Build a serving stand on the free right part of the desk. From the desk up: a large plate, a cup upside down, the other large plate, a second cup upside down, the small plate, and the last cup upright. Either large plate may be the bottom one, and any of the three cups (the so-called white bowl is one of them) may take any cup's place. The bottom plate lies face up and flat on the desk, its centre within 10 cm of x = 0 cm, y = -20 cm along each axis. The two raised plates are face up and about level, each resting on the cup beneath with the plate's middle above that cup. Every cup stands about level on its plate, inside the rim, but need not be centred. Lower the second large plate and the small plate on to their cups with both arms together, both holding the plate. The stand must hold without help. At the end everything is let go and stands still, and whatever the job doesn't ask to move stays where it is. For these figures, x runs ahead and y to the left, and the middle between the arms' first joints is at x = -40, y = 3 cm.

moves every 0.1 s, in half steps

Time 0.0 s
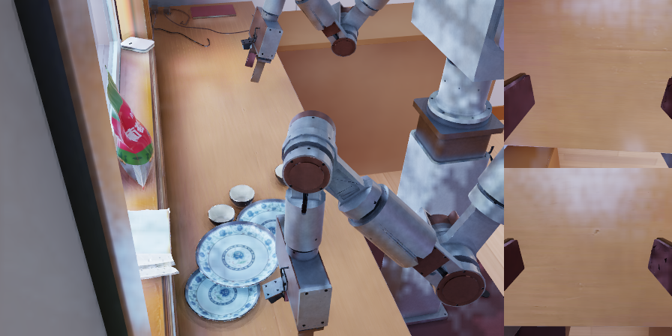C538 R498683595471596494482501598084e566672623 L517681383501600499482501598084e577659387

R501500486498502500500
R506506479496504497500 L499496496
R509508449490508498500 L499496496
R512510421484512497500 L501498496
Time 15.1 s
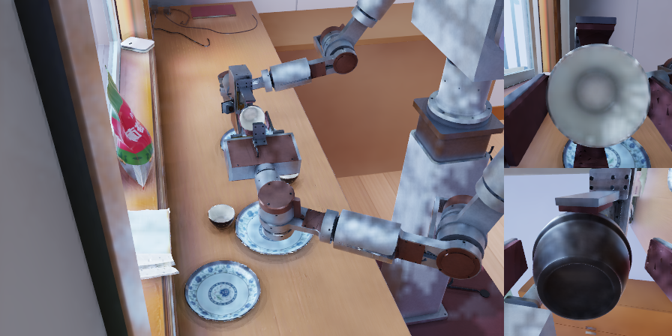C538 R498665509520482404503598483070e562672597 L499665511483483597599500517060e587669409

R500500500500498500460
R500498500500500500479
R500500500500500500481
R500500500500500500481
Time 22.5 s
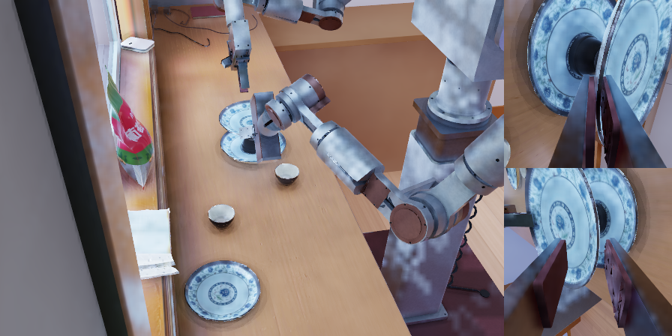C538 R493684574513566426488575565024e558661645 L502691529488567573488426566004e569657417

hold
R503506496
R504514491 L500500498502502500497
R506524481 L501500494
R507530473 L501502492
R507528475 L499500494500502500497
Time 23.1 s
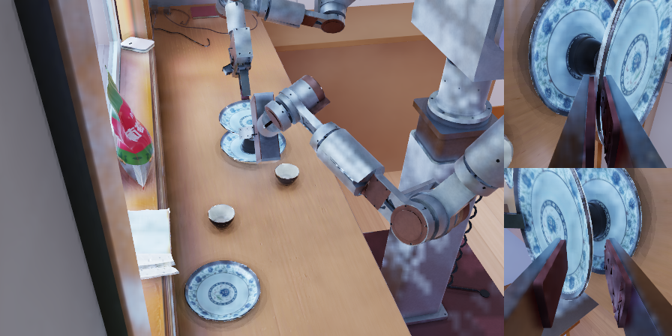C538 R494688570513567426488575565024e560663643 L502691529488566574489425565004e569658417

R504524476 L501500496
R503514484
R501506492
R500504498
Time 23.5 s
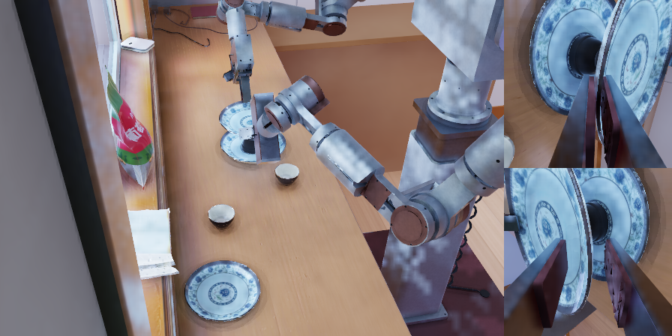C538 R495691567513567426488575565024e560664642 L502691529488566574489425565004e569657417

hold
R500500500500500500476
R500500500500500500476
R500500498500500500494
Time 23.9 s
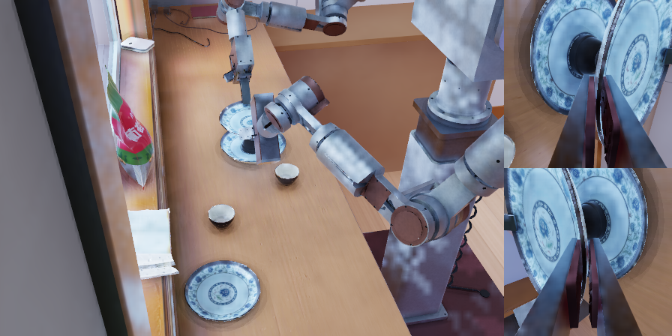C538 R495692567513567427487574565004e561664642 L503691528489566574489425565004e569658416

R500500498
R500500500
hold
R500504500 L500504500
R500508500 L500510500
R500520500 L500520500
R500528500 L498528500
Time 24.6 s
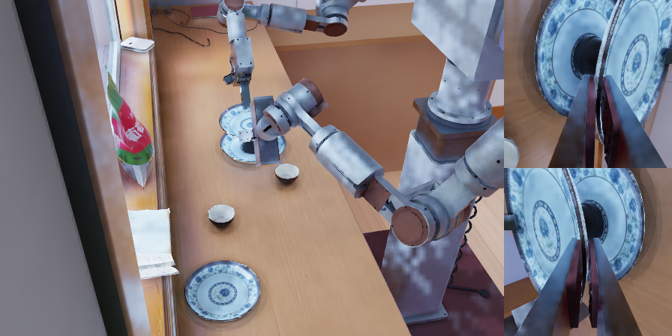C538 R495694567513567426487575565004e561665641 L502694528489566574490425565004e570658416

R500532500 L500530500
R500532500 L500532500
R500524498 L500524500
R502516498 L500516500
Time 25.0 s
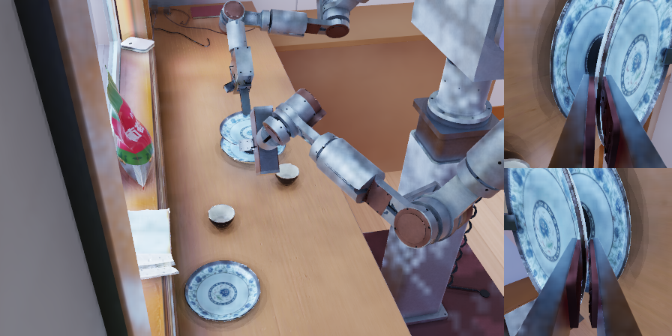C538 R495700567513567426487575565004e562665641 L502699528489566574490425565004e571659417

R500510500 L500510500
R500506502 L500504502
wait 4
R500502500 L500502500
hold
R500502500 L500502500
R500504500 L500504500
